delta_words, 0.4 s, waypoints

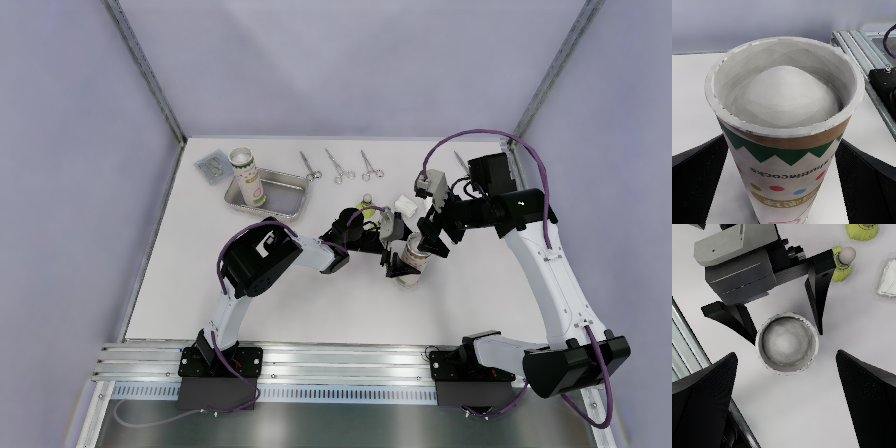R 199 705 406, -62 72 32, 47 1 88, 80. L 199 828 410, 99 0 -15, -15 0 -99, 83. Camera 963, -1 86 52, 100 1 0

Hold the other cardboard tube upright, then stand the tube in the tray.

R left 1 near 1 tipaway 0 open 1 L down 6 tipnear 1 tipleft 1 close 32
